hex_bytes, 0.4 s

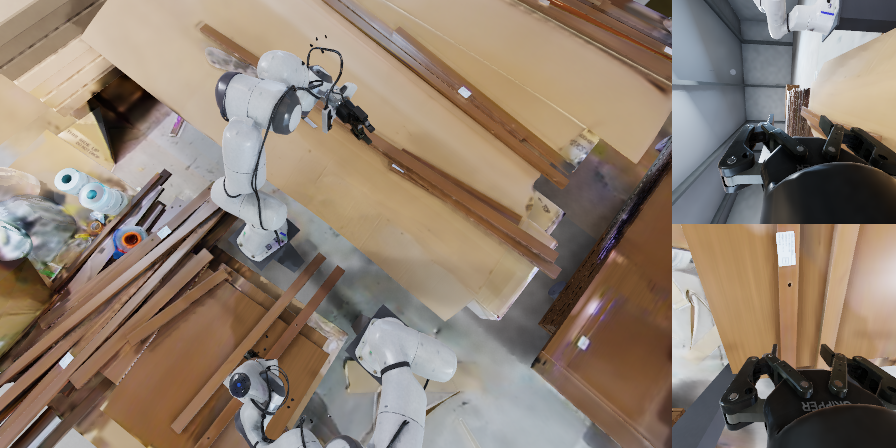R -288 1336 -239, 0 100 1, -77 -1 64, 76. L 134 996 582, 65 0 -76, 0 100 0, 81. Camera 1602, 0 97 25, 100 0 0

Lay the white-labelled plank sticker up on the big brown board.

7FD8027F780180D7FA23380080080080080080012F
